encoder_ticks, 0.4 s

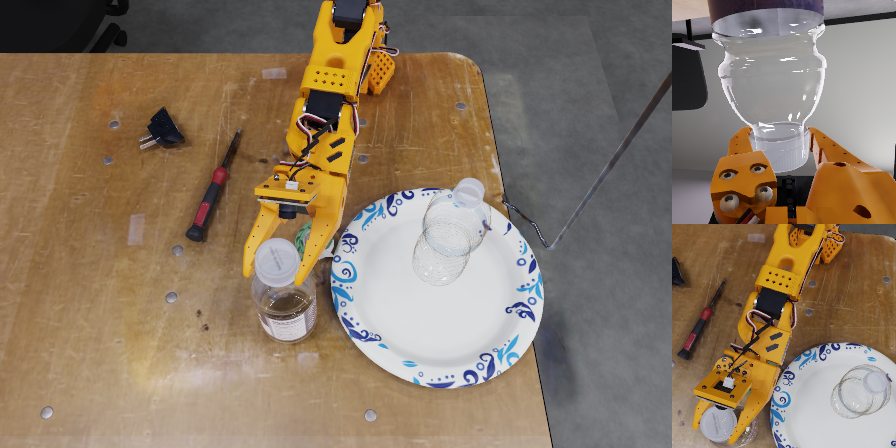R joints 11 24 -22 9 -91, 380 -83 187, 96 -19 -18, 20 98 6, 38. Camera 545 -36 601, -45 0 -89, 0 100 0
2175,2321,1793,2146,1017,38

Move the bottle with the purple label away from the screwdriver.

2167,2324,1838,2097,1017,0
